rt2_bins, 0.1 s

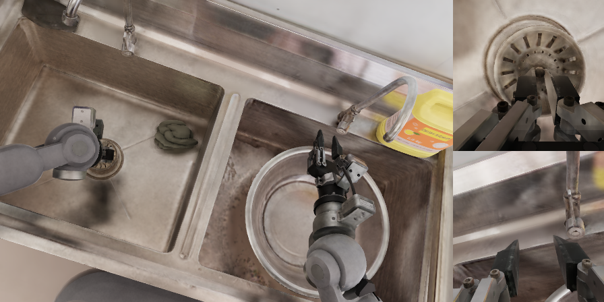R 528 -227 83, 92 9 -37, 3 -99 -17, 36. L 389 255 -182, 25 1 -97, 28 -96 6, 11. Camera 139 49 863, 34 -9 -94, 29 -94 19

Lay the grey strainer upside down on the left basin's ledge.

0 122 137 130 141 129 131 139 132 127 139 116 126 129 255
